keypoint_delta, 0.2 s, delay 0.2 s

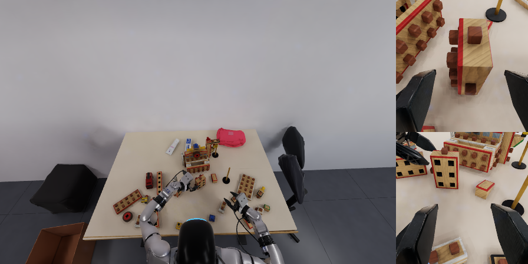R 177 874 349, -63 26 73, 76 0 66, 50. L -14 915 453, 72 50 49, 57 -2 -82, 66. Camera 1004, 0 72 70, 100 -1 0

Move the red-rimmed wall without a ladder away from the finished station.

R500500500496500497503500503 L511502511502501496497498504
